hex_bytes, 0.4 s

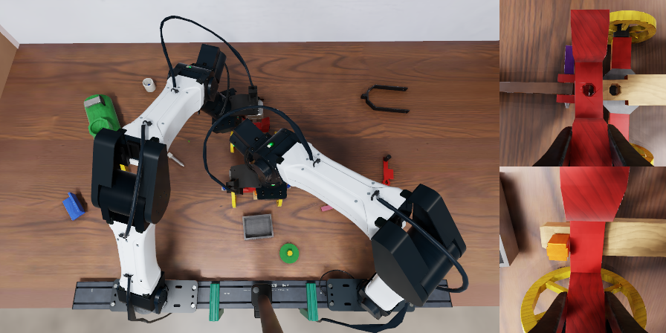R 44 703 202, -1 100 7, -3 -7 100, 20. L -24 694 371, 49 87 7, 2 7 -100, 20. Camera 794, 0 94 34, 100 0 0

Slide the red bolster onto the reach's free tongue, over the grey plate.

800800800800800800F3E80085A810800800800F3F
